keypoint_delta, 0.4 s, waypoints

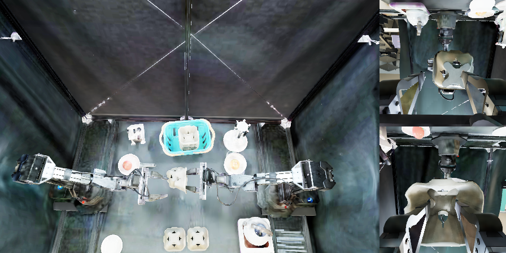R -13 1002 240, -99 10 5, -5 4 -100, 41. L -82 1018 214, 100 4 -4, 4 3 100, 60. Camera 1254, 2 90 44, 100 -2 0

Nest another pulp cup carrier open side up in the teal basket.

R509448580547584561533619526 L484531443487590457461570453
